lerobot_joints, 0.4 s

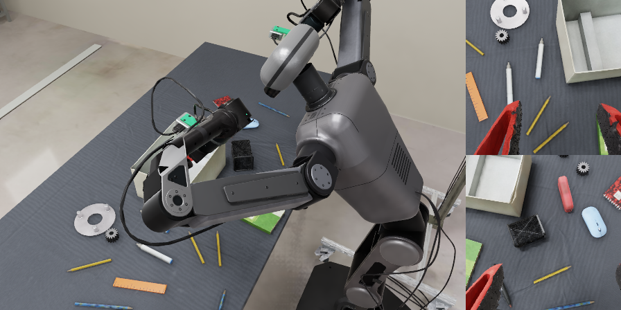R joints 98 112 -20 20 -85 83, 249 -268 426, 56 9 -82, 17 -98 1, 77. L joints -79 125 -22 2 85 -96, 313 214 391, 59 -10 -80, -17 -98 -1, 45. Camera -111 867 1127, 31 -66 -69, -91 -42 0
{"right_j1.pos": 97.5, "right_j2.pos": 112.0, "right_j3.pos": -20.0, "right_j4.pos": 20.1, "right_j5.pos": -84.6, "right_j6.pos": 83.0, "right_grip.pos": 85, "left_j1.pos": -78.9, "left_j2.pos": 125.4, "left_j3.pos": -22.1, "left_j4.pos": 1.9, "left_j5.pos": 84.5, "left_j6.pos": -96.3, "left_grip.pos": 50}

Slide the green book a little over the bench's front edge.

{"right_j1.pos": 73.7, "right_j2.pos": 113.4, "right_j3.pos": -16.0, "right_j4.pos": 1.0, "right_j5.pos": -71.7, "right_j6.pos": 65.3, "right_grip.pos": 0, "left_j1.pos": -78.9, "left_j2.pos": 125.4, "left_j3.pos": -22.1, "left_j4.pos": 1.9, "left_j5.pos": 84.5, "left_j6.pos": -96.3, "left_grip.pos": 49}
